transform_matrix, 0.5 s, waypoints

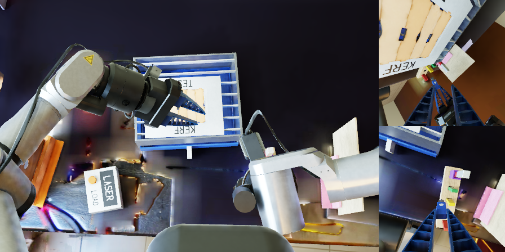R 261 -159 152, 19 -7 -98, 37 -92 14, 18. L 403 -9 178, -14 -83 -54, 58 -51 64, 28. Camera 134 2 1142, 25 1 -97, 2 -100 0
right matrix: 0.911 0.365 0.192 0.261 0.384 -0.921 -0.068 -0.159 0.152 0.135 -0.979 0.152; gripper: 0.018
left matrix: 0.805 0.576 -0.140 0.403 0.224 -0.514 -0.828 -0.009 -0.549 0.636 -0.542 0.178; gripper: 0.028

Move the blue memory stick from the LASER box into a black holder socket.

right matrix: 0.975 0.219 0.028 0.228 0.219 -0.976 -0.018 -0.202 0.023 0.024 -0.999 0.113; gripper: 0.000
left matrix: 0.804 0.577 -0.140 0.403 0.224 -0.514 -0.828 -0.009 -0.550 0.635 -0.543 0.178
